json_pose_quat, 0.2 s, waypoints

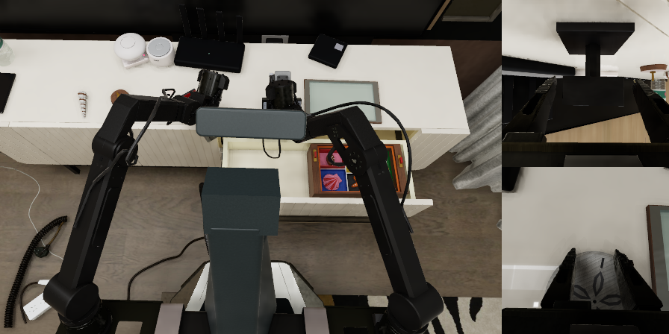R 552 -86 176, 79 0 -61, 1 -100 1, 45. L 519 176 208, 60 42 -68, -58 82 -1, 87. Camera -5 -12 1069, 36 0 -93, 3 -100 1
{"right": {"position": [0.552, -0.086, 0.176], "rotation": [0.002, 0.899, 0.008, 0.439], "gripper": 0.045}, "left": {"position": [0.519, 0.176, 0.208], "rotation": [0.384, -0.278, 0.873, 0.117], "gripper": 0.087}}

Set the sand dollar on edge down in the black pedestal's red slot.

{"right": {"position": [0.553, -0.088, 0.178], "rotation": [-0.001, 0.897, 0.006, 0.442], "gripper": 0.049}, "left": {"position": [0.519, 0.175, 0.212], "rotation": [0.388, -0.281, 0.870, 0.113], "gripper": 0.088}}
